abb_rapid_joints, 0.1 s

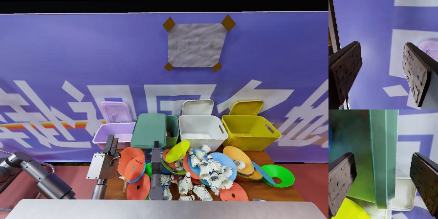R joints 121 -123 -139 -71 -67 70 -3, 481 53 201, 98 6 -17, 17 -2 99, 54. L joints 54 75 14 -107 78 122 -21, 412 248 362, 93 -2 36, 36 -2 -93, 40. Torso joints 284. Base. Camera 78 0 793, 79 1 -61, 1 -100 -1
T_ROB_R: MoveAbsJ [120.5,-122.9,-139.4,-71.4,-66.6,70.3,-3.1], vmax, fine, tool0;
T_ROB_R: g_MoveTo 53.9;
T_ROB_L: MoveAbsJ [53.5,75.2,13.5,-106.7,77.7,122.4,-20.9], vmax, fine, tool0;
T_ROB_L: g_MoveTo 40.0;
Set_torso [284.0];
Set_base [0.0,0.0,0.0];

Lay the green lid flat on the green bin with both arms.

T_ROB_R: MoveAbsJ [119.6,-123.4,-140.8,-72.1,-66.8,71.8,-3.0], vmax, fine, tool0;
T_ROB_L: g_MoveTo 39.8;
